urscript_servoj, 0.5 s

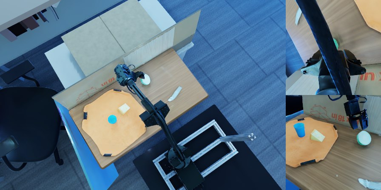R joints 3 46 -29 -28 89 -146, 420 -52 67, -22 -47 -86, 39 76 -52, 50. Camera 126 110 960, 22 -14 -96, -54 -84 0
servoj([0.0607, 0.8062, -0.5148, -0.4827, 1.5532, -2.5546])
rq_move(29)

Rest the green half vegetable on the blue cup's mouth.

servoj([0.0192, 0.8232, -0.4111, -0.4957, 1.4416, -2.5280])
rq_move(34)
